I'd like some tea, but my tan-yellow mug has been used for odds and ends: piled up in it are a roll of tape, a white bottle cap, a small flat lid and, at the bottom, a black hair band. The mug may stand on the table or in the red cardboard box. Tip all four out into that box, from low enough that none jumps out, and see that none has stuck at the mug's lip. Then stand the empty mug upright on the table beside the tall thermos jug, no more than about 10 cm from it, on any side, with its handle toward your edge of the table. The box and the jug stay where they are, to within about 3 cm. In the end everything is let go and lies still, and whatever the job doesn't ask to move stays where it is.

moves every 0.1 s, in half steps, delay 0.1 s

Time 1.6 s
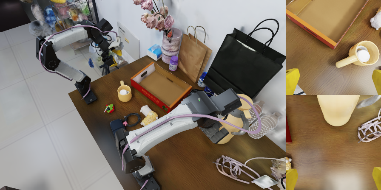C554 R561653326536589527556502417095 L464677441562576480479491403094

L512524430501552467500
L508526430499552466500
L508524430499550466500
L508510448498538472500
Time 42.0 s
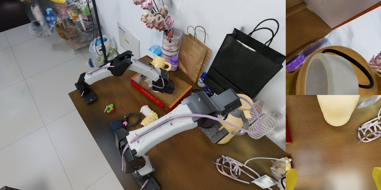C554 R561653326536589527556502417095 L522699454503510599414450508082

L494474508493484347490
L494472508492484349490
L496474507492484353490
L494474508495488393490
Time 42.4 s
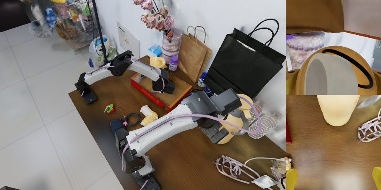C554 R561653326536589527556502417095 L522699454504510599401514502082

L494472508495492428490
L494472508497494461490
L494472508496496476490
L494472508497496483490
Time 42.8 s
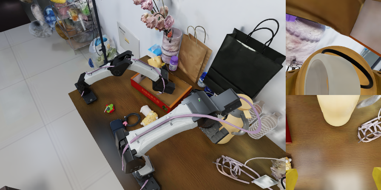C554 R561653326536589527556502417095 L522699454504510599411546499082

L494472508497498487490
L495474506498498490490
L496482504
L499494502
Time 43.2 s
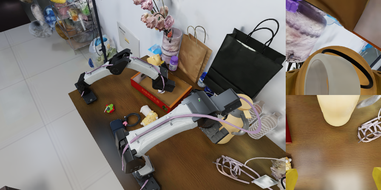C554 R561653326536589527556502417095 L521696455504510599414552498082

L500506500
L501508498
L501508498
L500508500
L500508500
L500508500
L500506500
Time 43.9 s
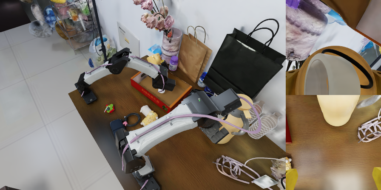C554 R561653326536589527556502417095 L521695455503511599415552497082

L498506499
L498506499
L498506499
L498504499
L498504499
L498504499
L498504499
L500504500
hold
L496506494489496490490
L491508487478492478490
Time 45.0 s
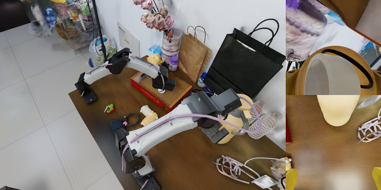C554 R561653326536589527556502417095 L521695455503511599415552497082

L489508481468490466490
L490500475463488457490
L492486471463488453490
L496472467463488448490
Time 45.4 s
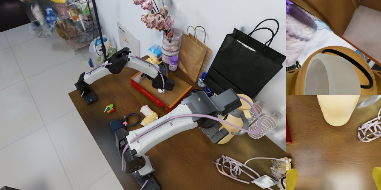C554 R561653326536589527556502417095 L518700454499524597420558484082

L498468463463488448490
L499472462464488451490
L500478460463486453490
L500482460462486454490
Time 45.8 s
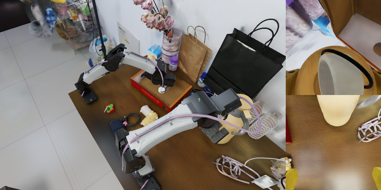C554 R561653326536589527556502417095 L517697451499540592435569469082

L501484458461486456490
L503480454460486455490
L505478453460486455490
L506480452459486457490
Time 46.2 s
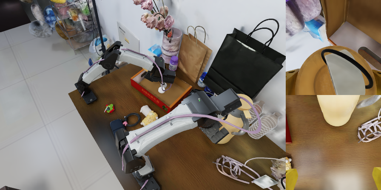C554 R561653326536589527556502417095 L516697446499555583450572452082

L509482451458484459490
L510484449458484459490
L511482447455484460490
L513478446455484460490
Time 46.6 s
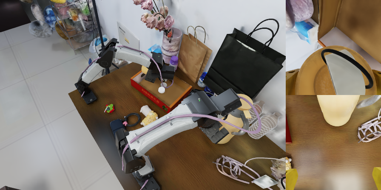C554 R561653326536589527556502417095 L515697441501569572465568435082

L514474445453484459490
L517474444453484461490
L517474444452484463490
L520474443451484464490
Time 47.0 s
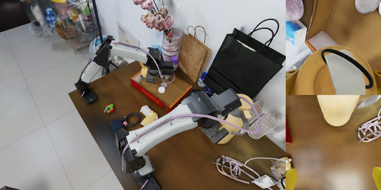C554 R561653326536589527556502417095 L515695435506581558481558421082

L520472441449484463490
L520470441448484465490
L520466441446484464490
L522464442445484466490
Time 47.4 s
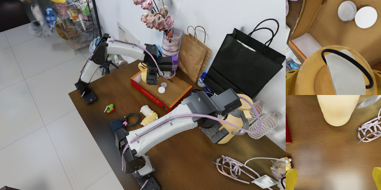C554 R561653326536589527556502417095 L515694428510591541493542410082

L522462442444486468490
L524462438443486467490
L523460436442488469490
L524458434439488470490
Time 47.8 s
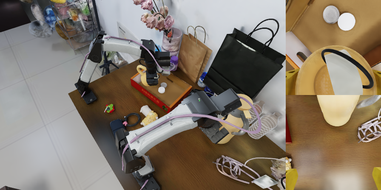C554 R561653326536589527556502417095 L515692422515596522504522402082

L527456433439490470490
L528456431437490469490
L527454433436492471490
L528450431436494471490
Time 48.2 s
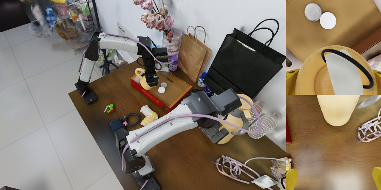C554 R561653326536589527556502417095 L514691416519598501512499401082

L531448433435496470490
L530446435434498472490
L529448436434502472490
L530448439432504471490
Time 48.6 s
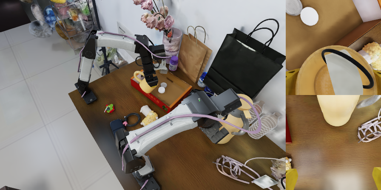C554 R561653326536589527556502417095 L513690411522595480518476405082

L526450444431506472490
L524450447431508472490
L523446458429510472490
L520444468428512469490
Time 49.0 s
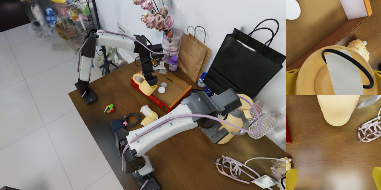C554 R561653326536589527556502417095 L512692408524588458521453414082

L516438481429514467490
L512436490429516463490
L513436500430518461490
L517440506428518460490
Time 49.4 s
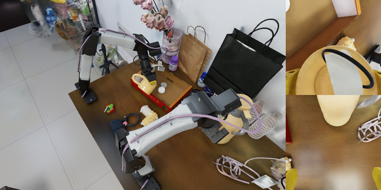C554 R561653326536589527556502417095 L510692411527574439521433428082

L535446515429520458490
L549458522431520459490
L561462521437520451490
L559456516444518447490
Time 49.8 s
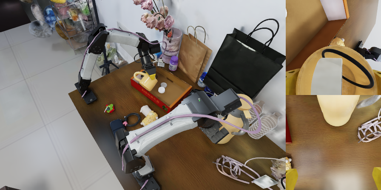C554 R561653326536589527556502417095 L514693418529556423512418445082

L547450505450514448490
L540450495450512448490
L534454490450510448490
L533458492451506451490
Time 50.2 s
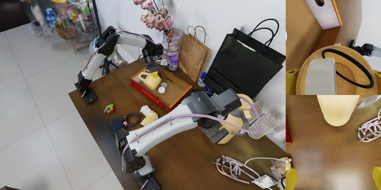C554 R561653326536589527556502417095 L519695421529541414496411456082

L529460490455502460490
L525458490461498467490
L525456490462496472490
L528456489463494475490
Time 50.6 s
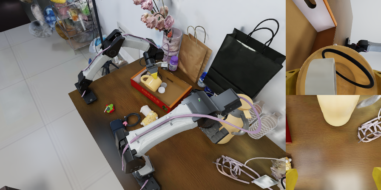C554 R561653326536589527556502417095 L520697420528531409485408464082

L529462490462494477490
L527462491465492480490
L526458493469492482490
L523454494470490483490
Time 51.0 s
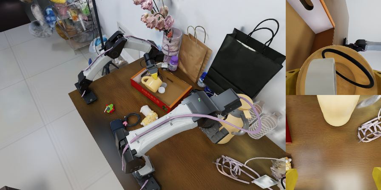C554 R561653326536589527556502417095 L520699420527526408482407468082

L523452494470490483490
L523454494470490483490
L521454495472490484490
L520456496473492487490
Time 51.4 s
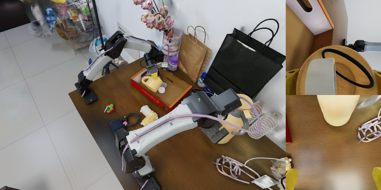C554 R561653326536589527556502417095 L521698420529524407480407469082

L516460495477492488490
L515464496479494489490
L513470497482494491490
L510476498485496495490
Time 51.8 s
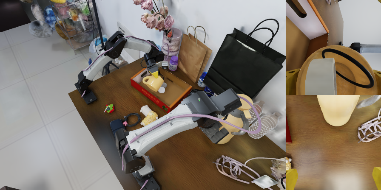C554 R561653326536589527556502417095 L522695420531518407477406474082

L508482497488496496490
L505488498493498496490
L503496499
hold
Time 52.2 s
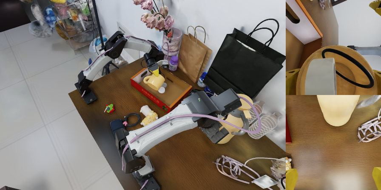C554 R561653326536589527556502417095 L523693420533512406475405479082

hold
L498504499
L500504500
L500504500
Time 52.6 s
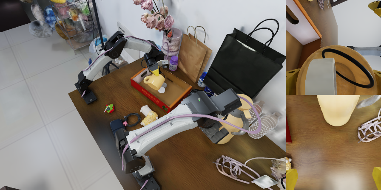C554 R561653326536589527556502417095 L523692419533511406475405480082

hold
hold
hold
hold
R500506531506492505460 L507500495504502496490
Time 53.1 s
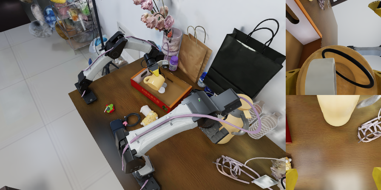C554 R561653326536589527556502417095 L523693419533511406475405480082

R501510561513484511460 L514500489505504489490
R502512568516482512460 L517500488506506487490
R501510583520480514460 L521500486508506484490
R500504589522480513460 L521504486508508484490
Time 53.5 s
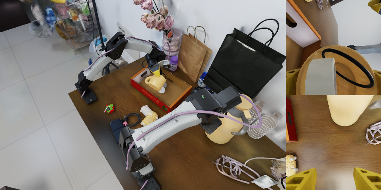C554 R561656332529591531560508421037 L525692418532511406470407479082

R497504601524476514474 L521506484509508482490
R495506605523476516491 L525506481508508479490
R493508604522476518500 L521506479507508481490
R492506601521476517500 L521504479508508479490
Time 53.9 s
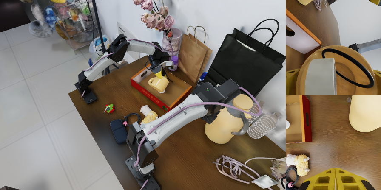C554 R560658346517590541568519430000 L529692415529512405462410478082

R490506600522476518500 L521502484507506481490
R486506600522476518500 L516502486505506485490
R484506599522476518500 L517502488507504486490
R481506600520476519500 L513504493505504489490
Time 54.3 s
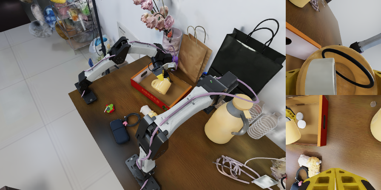C554 R559662360503587548574531440000 L532692411526512404454414477082

R479506601520474519500 L505504498504502493490
R478506598520476519500 L504504502
R474508597521476521500 L501504503
R473508596521476521500 L501504503
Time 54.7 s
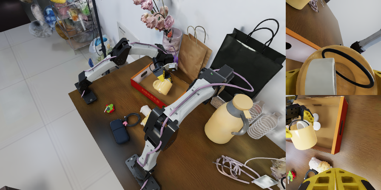C554 R557665374489584554578541452000 L533692410525512404451416477082

R471508595521476521500 L501504503
R468510596521474521500 L501504503
R464510596521474521500 L501504503
R465510592521474521500 L501502503
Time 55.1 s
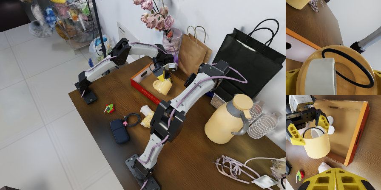C554 R554668388475578557578551464000 L533692410525512404451416477082

R464512587520476519500 L501502503
R465512579518478518500 L501502503
R468510569517480515500
R472506560515482514500
